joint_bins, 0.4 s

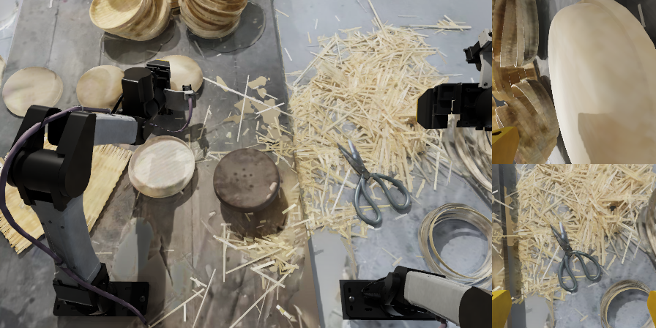R joints -12 77 99 -83 -6 -10, 279 -350 321, 49 1 -87, 1 -100 -1, 94. L joints -10 123 63 31 0 90, 542 216 54, 87 -14 -48, -47 9 -88, 79. Camera -23 -14 801, 40 2 -92, 0 -100 -2

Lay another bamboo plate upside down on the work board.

128 128 128 128 128 128 255 128 118 154 45 129 129 217
